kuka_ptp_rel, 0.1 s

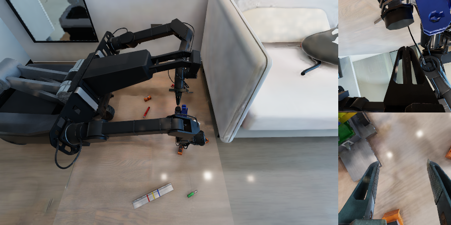R joints 16 100 -71 -31 20 -51, 401 -134 70, 25 60 -76, 86 -50 -12, 54. L joints -54 91 -66 -13 2 -83, 312 -22 241, -2 -76 -65, 93 -25 27, 0. Camera 287 -663 980, -2 61 -79, 100 5 1

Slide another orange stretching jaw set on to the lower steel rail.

R: PTP_REL {A1 0.70, A2 0.21, A3 -1.71, A4 0.01, A5 -6.05, A6 3.89}
R: GRIP(54.1)
